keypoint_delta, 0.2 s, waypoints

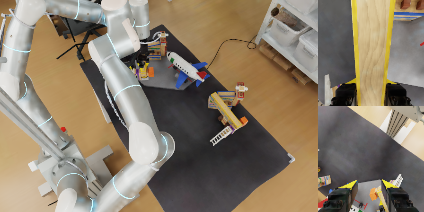R -103 953 765, 15 99 -3, -92 15 35, 46. L -90 1149 938, 2 96 -28, 100 0 8, 31. Camera 1260, 0 87 50, 100 0 0

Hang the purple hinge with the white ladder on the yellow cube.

R500500500505499499496500502 L501508496468502506530501511
